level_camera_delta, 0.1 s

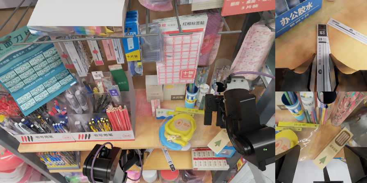R 220 629 382, 9 53 84, 100 -2 -9, 87. L -67 1045 426, 66 33 68, 74 -11 -66, 24. Camera 1065, -8 78 61, 99 10 0

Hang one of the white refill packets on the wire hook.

R500500500 L495524482488499505494
